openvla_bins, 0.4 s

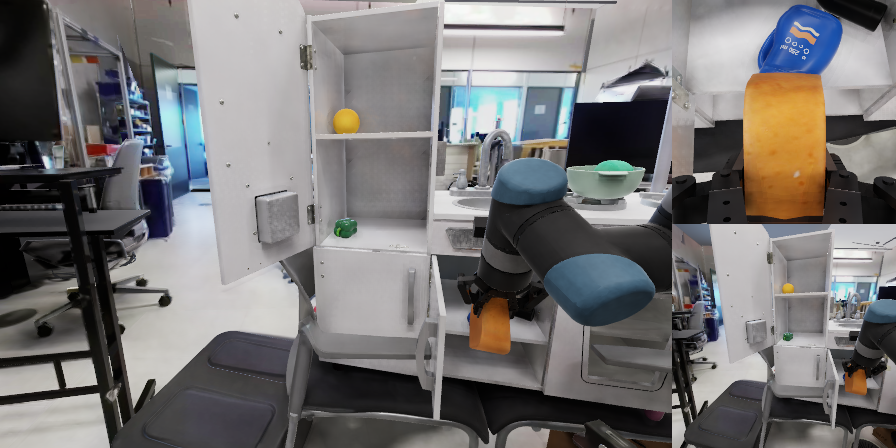R 283 155 588, 17 72 67, 95 5 -30, 37. Camera 415, -3 -97 -25

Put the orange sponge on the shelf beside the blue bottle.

133 124 145 134 129 127 0
